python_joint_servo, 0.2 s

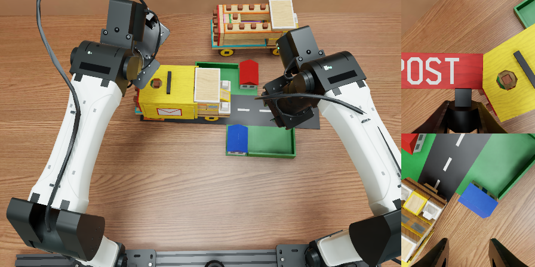R joints 18 96 93 -76 -7 80, 318 -130 215, 17 17 -97, -87 -44 -23, 35. L joints -14 99 102 -61 -9 27, 422 169 271, 56 3 -83, -51 -78 -37, 23. Camera 18 44 908, 34 -2 -94, -3 -100 1
right.servo_j([0.315, 1.669, 1.625, -1.328, -0.113, 1.400])
right.gripper.move(0.035)
left.servo_j([-0.240, 1.725, 1.776, -1.056, -0.164, 0.470])
left.gripper.move(0.023)

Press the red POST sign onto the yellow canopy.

right.servo_j([0.223, 1.747, 1.709, -1.397, -0.320, 1.453])
left.servo_j([-0.370, 1.552, 1.567, -0.907, -0.321, 0.547])
left.gripper.move(0.010)
